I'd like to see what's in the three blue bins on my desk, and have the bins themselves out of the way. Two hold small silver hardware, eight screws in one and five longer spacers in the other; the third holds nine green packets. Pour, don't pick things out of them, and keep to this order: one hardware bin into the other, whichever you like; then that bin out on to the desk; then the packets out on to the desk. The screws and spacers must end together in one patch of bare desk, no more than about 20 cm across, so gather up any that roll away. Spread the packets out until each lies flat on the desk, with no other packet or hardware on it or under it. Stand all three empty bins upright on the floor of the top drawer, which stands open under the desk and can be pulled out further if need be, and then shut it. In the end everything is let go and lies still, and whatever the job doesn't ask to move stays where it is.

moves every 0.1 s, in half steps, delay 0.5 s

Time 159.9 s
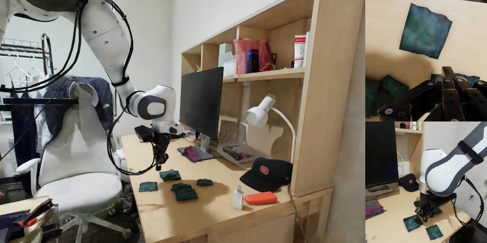C509 R482583432490599504454492588000e425446360

R510500508495500505500
R507492502495500503500
R504492501495500503500
R502496501
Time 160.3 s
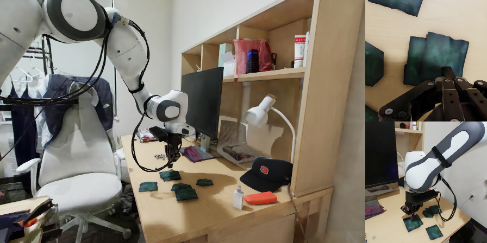C509 R492589446489599505454490588000e435457368

hold
R500506500
R500506500
hold
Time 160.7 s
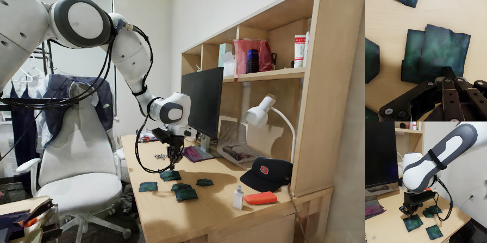C509 R494590448488599504454491588000e437460370

hold
hold
hold
hold
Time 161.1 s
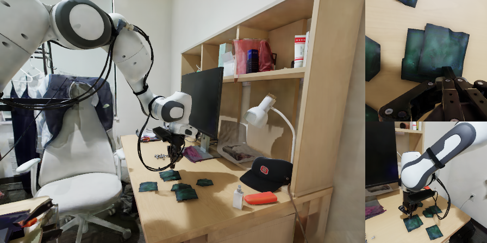C509 R494589448487599503454491588000e437460370

hold
R483506490
R466516482
R464522480
R468524481
R480522487
R490520492
R488522493
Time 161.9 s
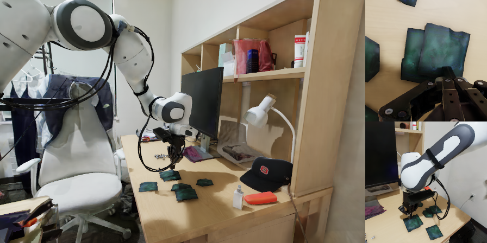C509 R494590448486599502454492588000e437461370

R484528496
R482528501
R477530506
R471532509
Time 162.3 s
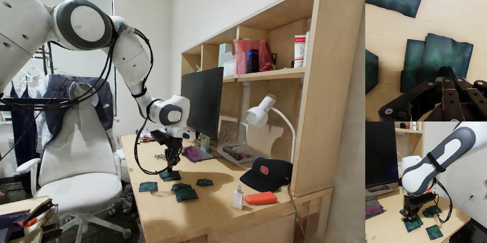C509 R491593446485599501454492588000e437461370

R468534512
R466534513
R466534511
R472528511
R476528510
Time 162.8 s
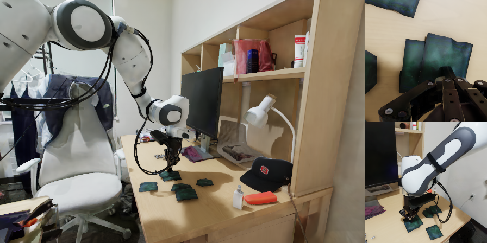C509 R490593447486599501454492588000e437461371

R476526512
R477526514
R477526516
R477524516
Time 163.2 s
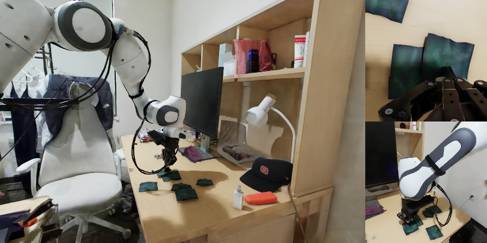C509 R487594450486599501454492588000e436461372

R477524516
R480520518
R480518518
R478518518
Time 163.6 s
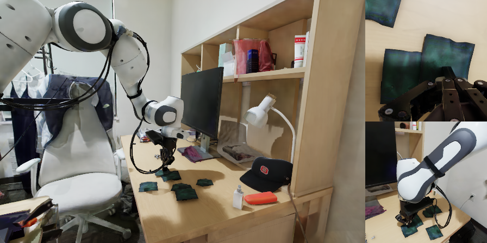C509 R484594452486599501454493588000e435461373

R478518518
R478518518
R478518520
R478520520
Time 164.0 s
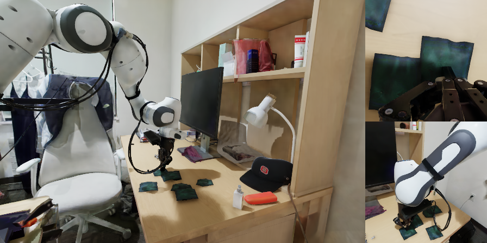C509 R481595454486599501454493588000e435461374

R478520520
R479520522
R479520522
R479520522
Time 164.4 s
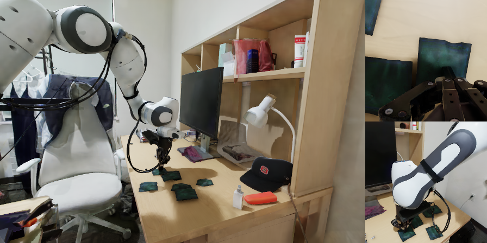C509 R479595456486599501454493588000e434461376

R481520521
R481522523
R479522524
R480522526
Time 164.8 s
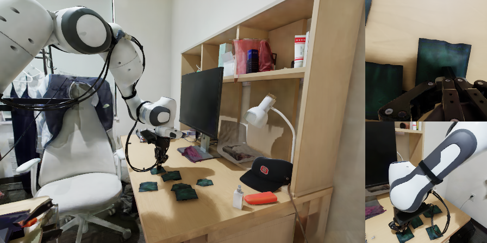C509 R476595458486599501454493588000e433462377

R480522526
R480524526
R480524526
R480524526
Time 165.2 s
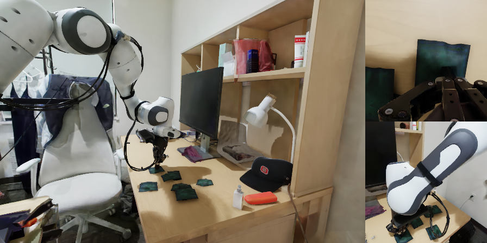C509 R474595461486599500454493588000e432462378

R480524528
R478524528
R478526528
R478526528
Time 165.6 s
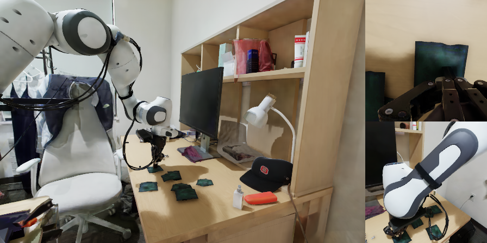C509 R471595463487599500454493588000e431462379

R480506526
R481488523
R499458502
R518430481
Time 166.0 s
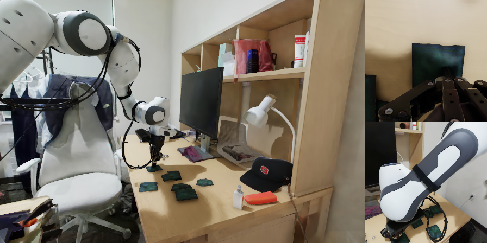C509 R469595465487599500454494588000e430462380

R551432433
R573442391
R586466360
R587484346503498505500
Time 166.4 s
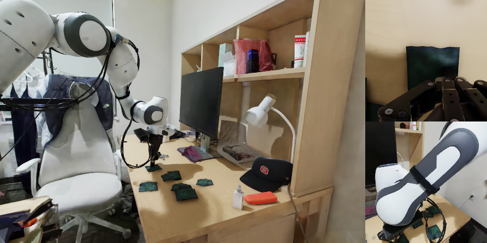C509 R467595468487599501454493588000e429462380

R563508368503496505500
R542524396503496505500
R512520441505496503500
R492512477507496502500
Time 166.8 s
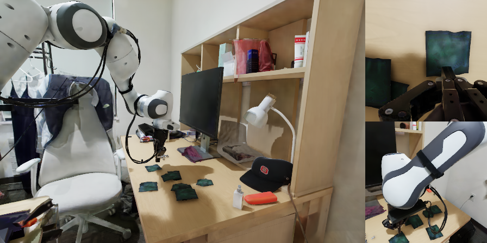C509 R477587461489599501455494589000e430458375

R485504500509496502500
R485500506508496500500
R487500505508496500500
R489500505508496500500
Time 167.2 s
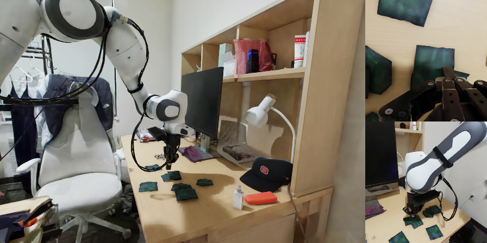C509 R490589441487599500456495590000e434456368

R490498502508498500500
R492496500
R495494497
R497492497
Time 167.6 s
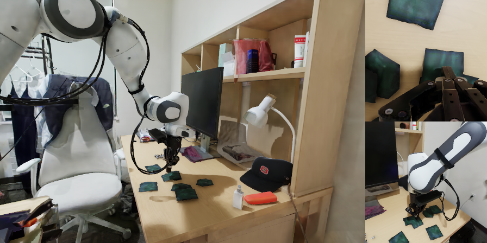C509 R490590439486599499455494589000e434456367

R500494498
hold
hold
hold
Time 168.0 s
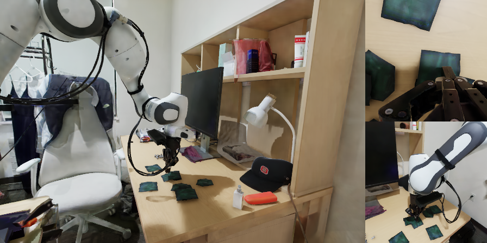C509 R489590440486599502454492589000e434455367

hold
hold
hold
hold
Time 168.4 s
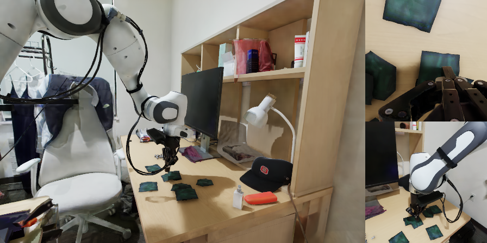C509 R489589439487599503454491589000e433454366

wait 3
R495518497
R488532493
R488538493
R493538496
R498534499
R502530500
R494524501
R486520503
R476520504
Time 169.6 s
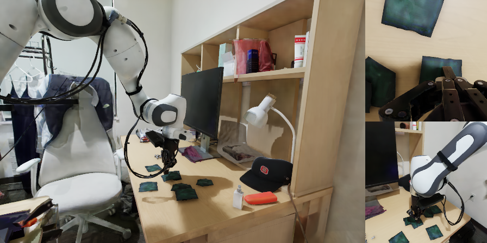C509 R487592438486599503455491589000e434455366

R464520505
R456518505
R449518503
R444518498
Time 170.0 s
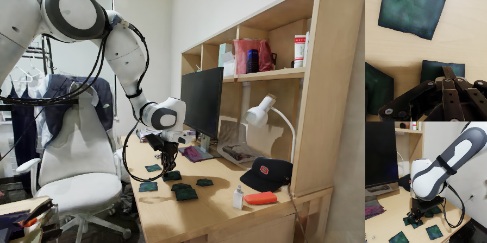C509 R487595438486599504455490589000e435456367

R443518494
R444518492494504501500
R444518490494504501500
R443516488494504501500
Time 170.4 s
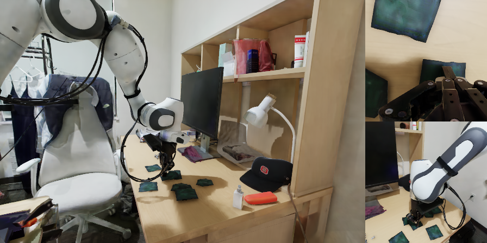C509 R484595440487599505453490588000e434456367

R443516486496504501500
R441518486
R500500500500500500500
R500500500
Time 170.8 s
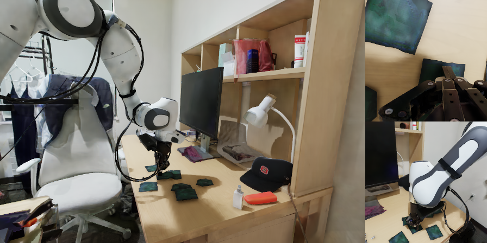C509 R480595441487599505453490588000e432454368

R504500501
R504500501
R499508494496504501500
R495516489494506501500
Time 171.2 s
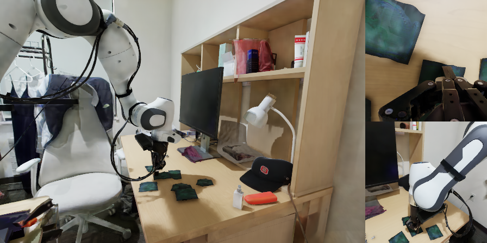C509 R475595442487599504452490587000e431453368

R482516488494506501500
R472516488494506501500
R462516487494506501500
R451516488494506501500
R443516486496504501500
R438516485496504501500
R500500500500500500500
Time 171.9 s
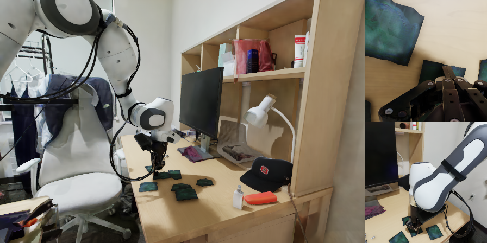C509 R475595442487599505453490587000e430453368

R500500500
R504500501
R504500501
R501508496498502500500
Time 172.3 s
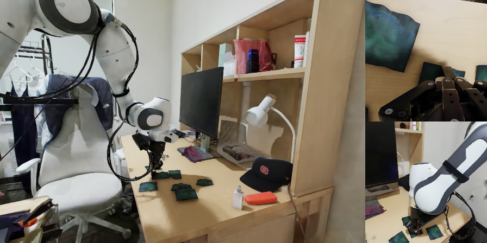C509 R472595442487599504453490588000e429452368

R499516490496504501500
R489516488496504501500
R476516488496504501500
R465516486496504501500
R455516487496504501500
R445514485494504501500
R438512483494504501500
R444480483496504501500
R454450483496504501500
R513432455
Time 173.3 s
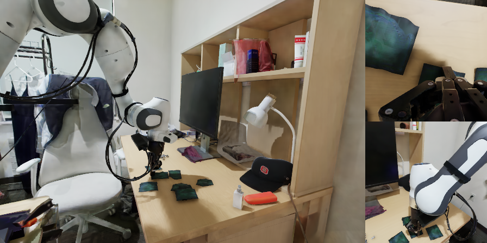C509 R471595442487599505453490588000e429452368

R568424425
R609440392
R628462372
R632480371
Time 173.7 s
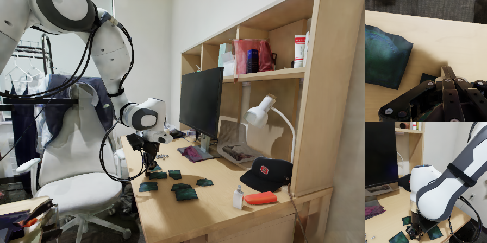C509 R465596441486599503453490588000e427450367

R630490380
R629494393
R631498400
R614516421
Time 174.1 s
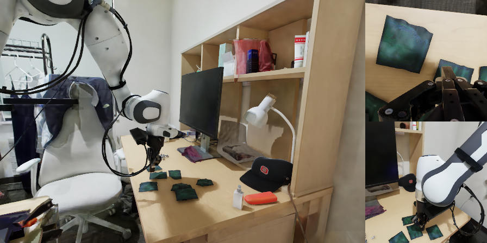C509 R475587432488599504455490589000e425446362

R594532439
R556532469497498505500
R529524491497498505500
R513512503497496505500
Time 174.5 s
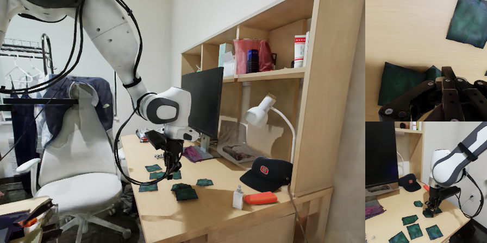C509 R496585412489599504456491589000e429446355

R507502504497496503500
R505496503
R503496503
hold
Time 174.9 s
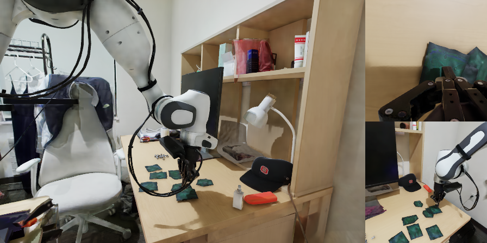C509 R508588402488599505456491589000e435450352

hold
R503504495
R502504493
R502502493
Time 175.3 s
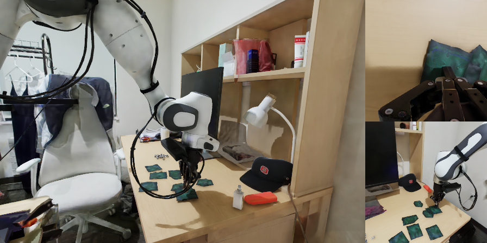C509 R509590402487599505456490589000e437451353

hold
hold
hold
hold
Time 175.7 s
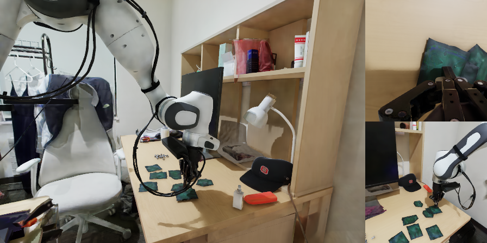C509 R510589403486599504455491589000e437452353

R489510497
R479522491
R479528491
R483530492
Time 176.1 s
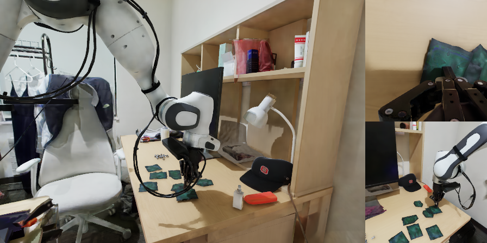C509 R510590402486599503455491589000e437452353

R491528496
R498528499
R499524496501502496500
R498522492501502496500
R497518488502502493500
R495518481502502493500
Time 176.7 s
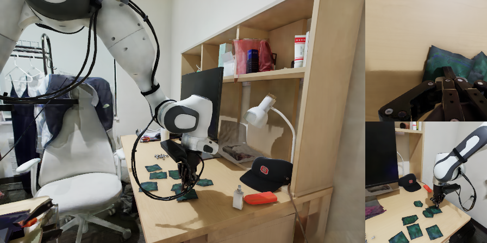C509 R508592402484599502455491589000e438453354

R493518473502502493500
R490518468
R486518462
R481518459
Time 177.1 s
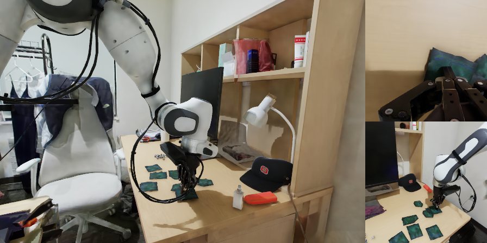C509 R507594401484599502455491589000e439453354

R479518458
R477520456
R475520457
R473520457
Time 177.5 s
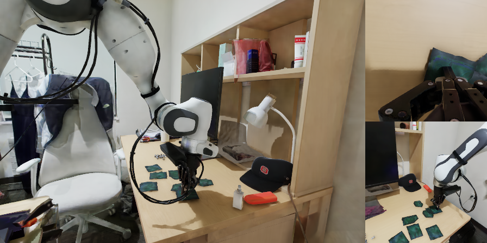C509 R508594401485599502455491589000e439453354

R471520458
R471518460
R472516464
R475510467
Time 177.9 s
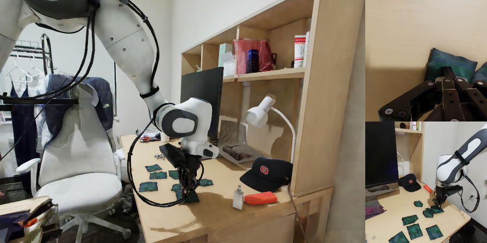C509 R508594397486599502455492589000e438452353

R475512465
R477512465
R477512465
R476512463
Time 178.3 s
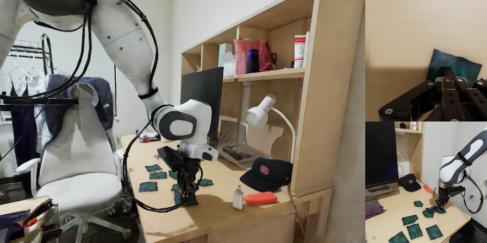C509 R507596393486599502455492589000e438452351

R474512463
R474512463
R475514465
R475514465
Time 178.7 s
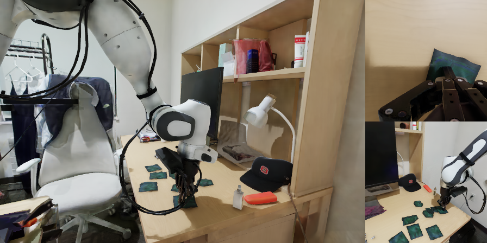C509 R506596390486599501455492589000e437451350

R475514465
R475514465
R475514465
R473514466
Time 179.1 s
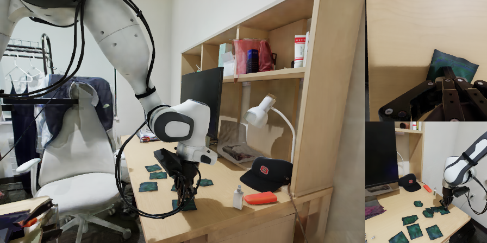C509 R505596386486599501455492589000e436450349

R473516466
R473516466
R473496468
R474478470
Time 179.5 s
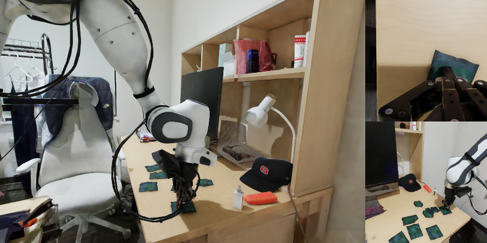C509 R504596383486599501455492589000e435449348

R488452501501502489500
R503424534497502480500
R524428587495502472500
R536444625492502469500
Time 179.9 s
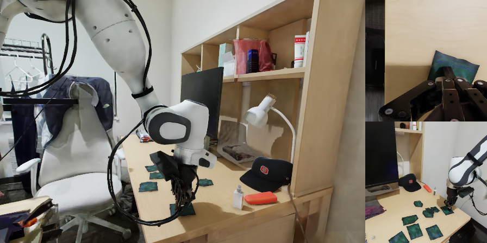C509 R503596380486599501455493589000e434448347

R547470651492502467500
R559492660492504467500
R558520630493504465500
R554542598493504465500
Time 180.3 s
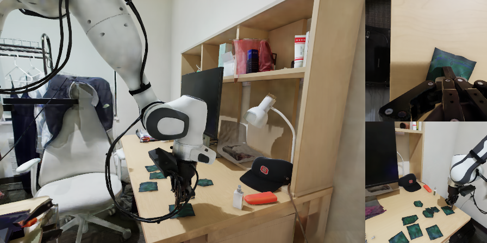C509 R504591380489599500454495589000e432446347

R539544554497504474500
R525534527500504485500
R519518512504504493500
R518504506505504495500
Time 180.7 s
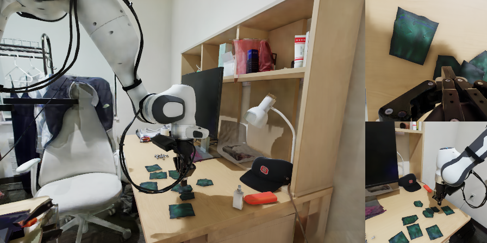C509 R509584401505600494453508588000e428446355

R512500507507504494500
R506502509505504495500
R502504508
R497506505
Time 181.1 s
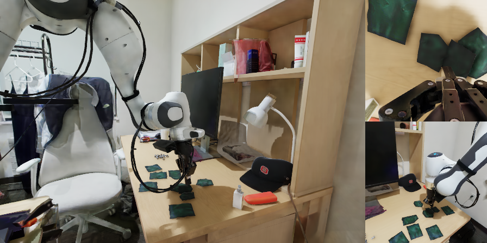C509 R513589410516598489454517587000e430450362

R497504503
R496502501
R496500499
R496500499
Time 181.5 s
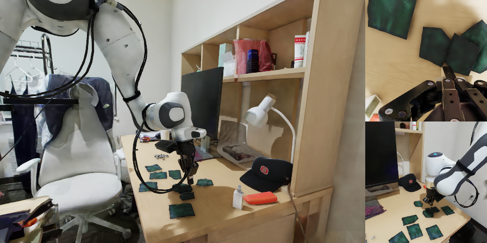C509 R515588411518598490456517588000e431451363

R497500497
R497500497
R497500497
hold
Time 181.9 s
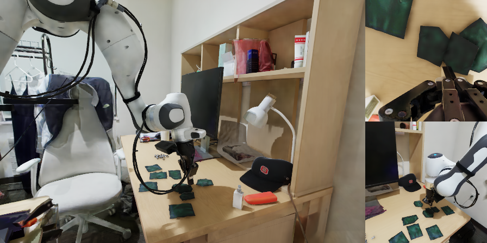C509 R515589411518598491457516589000e431451363

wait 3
R487508505
R474520511
R474526511
R481528507
R495528503
R502526500
R504524499
R500522498
R493516498
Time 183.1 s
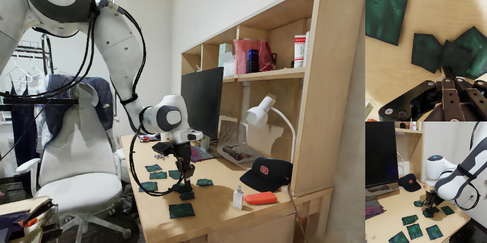C509 R511592412518598491456516589000e431451364

R486512495
R480510493
R475508490
R472506487
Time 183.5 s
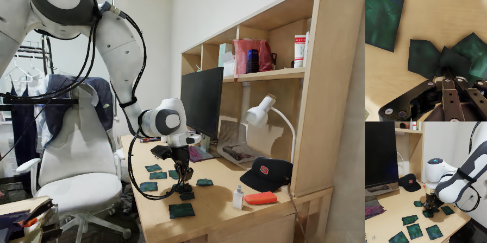C509 R511595412518598491456516589000e431452365

R467506484
R465506482
R464506480
R464506480
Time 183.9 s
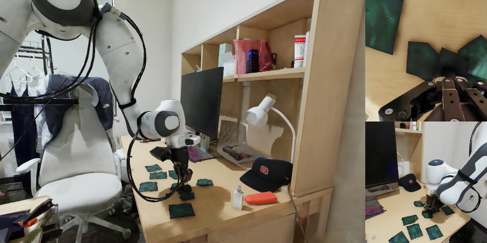C509 R510595412519598491457516589000e431452365

R464506480
R464506480
R464506480
R464506480
